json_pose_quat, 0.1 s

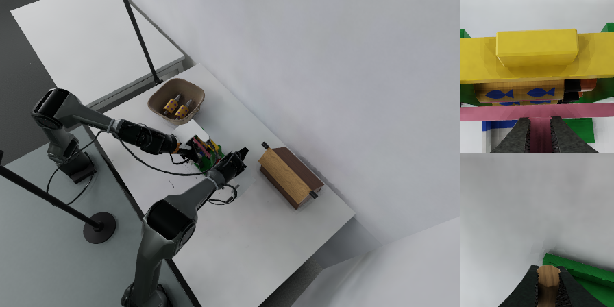R 457 -78 63, 30 39 -87, -93 -6 -35, 15. L 373 16 123, 57 4 -82, 6 -100 -1, 14. Camera 187 -437 902, 30 41 -86, 80 -60 -1
{"right": {"position": [0.457, -0.078, 0.063], "rotation": [0.253, -0.728, 0.637, 0.014], "gripper": 0.015}, "left": {"position": [0.373, 0.016, 0.123], "rotation": [0.011, -0.954, -0.028, -0.298], "gripper": 0.014}}

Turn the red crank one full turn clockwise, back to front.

{"right": {"position": [0.455, -0.071, 0.058], "rotation": [0.253, -0.726, 0.639, 0.020], "gripper": 0.000}, "left": {"gripper": 0.008}}
